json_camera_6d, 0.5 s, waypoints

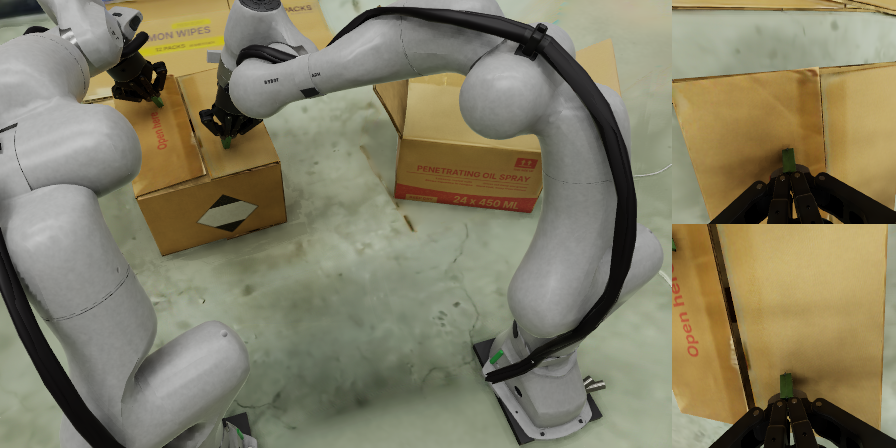R -230 -172 1183, -31 56 77, 89 -10 44, 0. L -393 -271 1248, 24 39 89, 89 -45 -4, 0. Camera 1091, 0 -58 -81
{"right": {"position": [-0.230, -0.172, 1.183], "rotation": [-0.322, -0.825, 0.464, 0.894, -0.104, 0.435], "gripper": 0.000}, "left": {"position": [-0.393, -0.271, 1.248], "rotation": [-0.380, -0.804, 0.457, 0.894, -0.447, -0.043], "gripper": 0.000}}

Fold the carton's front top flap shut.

{"right": {"position": [-0.229, -0.175, 1.180], "rotation": [-0.323, -0.826, 0.462, 0.894, -0.105, 0.436], "gripper": 0.000}, "left": {"position": [-0.393, -0.274, 1.247], "rotation": [-0.380, -0.805, 0.455, 0.894, -0.446, -0.042], "gripper": 0.000}}
